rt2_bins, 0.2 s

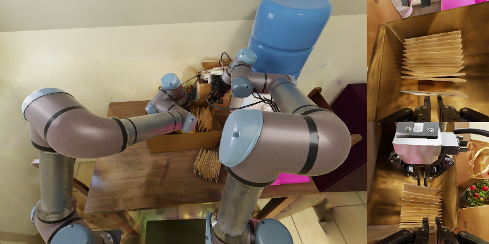R 619 -190 203, 17 35 -92, 98 6 20, 11. L 611 -84 108, 20 -29 -94, -98 -6 -19, 12. Camera -92 -43 897, 64 0 -77, -3 -100 -2

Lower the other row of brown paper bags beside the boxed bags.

0 124 127 128 128 128 128 222 125 135 157 128 129 127 220
